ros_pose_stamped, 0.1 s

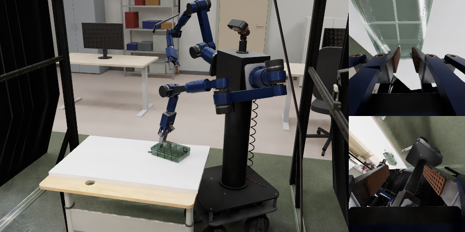R 177 -530 373, 11 66 -74, -82 -36 -44, 66. L 443 8 98, 16 -23 -96, 83 56 0, 23. Camera 980 1676 882, -32 -88 -34, -94 34 0
right_pose: {position: {x: 0.1770, y: -0.5304, z: 0.3732}, orientation: {x: -0.816, y: 0.453, z: 0.123, w: 0.338}}
right_gripper: {position: 0.0659}
left_pose: {position: {x: 0.4431, y: 0.0077, z: 0.0978}, orientation: {x: 0.462, y: 0.875, z: -0.067, w: 0.128}}
left_gripper: {position: 0.0234}

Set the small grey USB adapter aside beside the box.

right_pose: {position: {x: 0.1855, y: -0.5208, z: 0.3642}, orientation: {x: -0.825, y: 0.425, z: 0.104, w: 0.358}}
left_pose: {position: {x: 0.4504, y: 0.0008, z: 0.0969}, orientation: {x: 0.462, y: 0.875, z: -0.068, w: 0.124}}
left_gripper: {position: 0.0243}
